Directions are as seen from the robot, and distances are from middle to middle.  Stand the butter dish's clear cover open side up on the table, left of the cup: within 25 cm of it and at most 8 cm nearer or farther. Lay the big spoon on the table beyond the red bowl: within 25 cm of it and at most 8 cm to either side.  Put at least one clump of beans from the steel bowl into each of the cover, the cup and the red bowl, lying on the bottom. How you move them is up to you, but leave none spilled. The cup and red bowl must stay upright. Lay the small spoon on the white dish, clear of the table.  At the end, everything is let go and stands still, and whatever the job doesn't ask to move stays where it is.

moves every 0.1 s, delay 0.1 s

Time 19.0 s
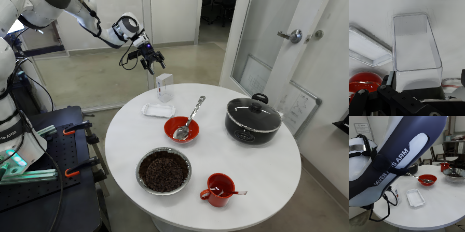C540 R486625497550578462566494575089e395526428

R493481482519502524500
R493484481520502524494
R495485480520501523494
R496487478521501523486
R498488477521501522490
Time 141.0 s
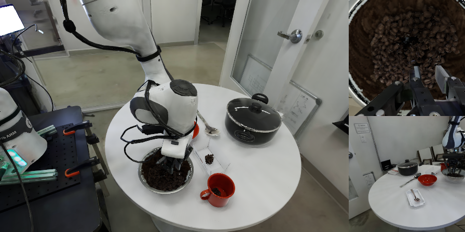C540 R506646349495600500585504552029e442489361

R485488502500527497500
R487488502500522497500
R488489502501518497500
R490489502501512498500
R491490503502507499500
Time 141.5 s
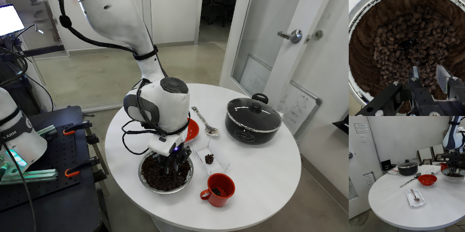C540 R504645348499600498596501527030e440488364

R492490503502504500500
R493491504502503500500
R493491504
R493491505
R494492504
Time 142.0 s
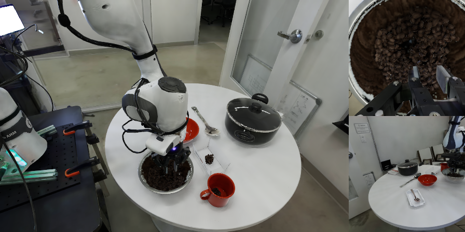C540 R503645348500600498597500523030e440487364

R495493503
R497496501
R498498500
hold
hold
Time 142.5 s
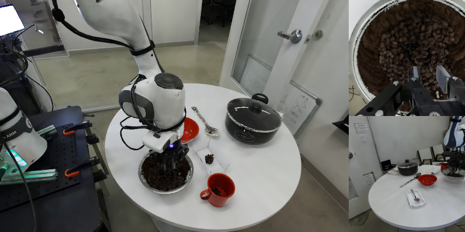C540 R502642349501600500598499521030e438485364

R500502500
hold
hold
R501502500
R502501500
R502501500
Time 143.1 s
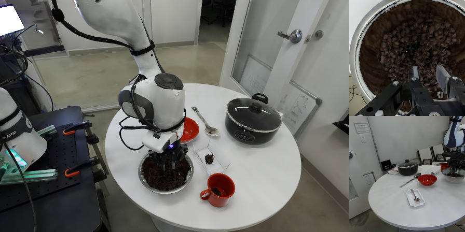C540 R501642349500600500598500522030e438485364

R502501500
R501513502500499500508
R500522504500498500508
R499527505500498500505
R501530504
R505529501
